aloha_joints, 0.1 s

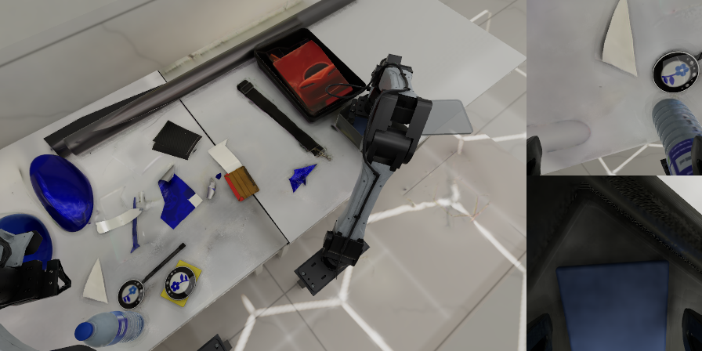R joints -56 128 101 -56 0 -2, 259 -611 29, 8 -11 -99, -81 -59 1, 83. L joints 18 105 107 -93 0 41, 312 334 195, -1 0 -100, -38 -92 0, 91. Camera 9 0 810, 35 -26 -90, -60 -80 0
[0.322, 1.834, 1.869, -1.616, -0.006, 0.715, 0.93, -0.975, 2.229, 1.769, -0.975, -0.004, -0.035, 0.85]

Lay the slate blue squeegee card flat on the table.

[0.322, 1.834, 1.869, -1.616, -0.006, 0.715, 0.92, -0.975, 2.239, 1.738, -0.944, -0.006, -0.045, 0.85]
